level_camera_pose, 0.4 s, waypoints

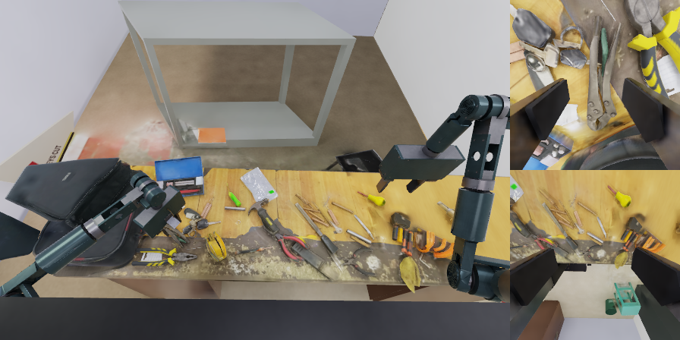R 412 577 351, -1 100 -1, 100 1 2, 80. L -273 827 330, 4 100 -3, -56 0 -83, 54. Base. Camera 889, 2 82 57, 100 -3 0
R603644338499600499600501502080 L432707332504600497444500417054 B500500500

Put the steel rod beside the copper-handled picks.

L441700337516599493461499408052
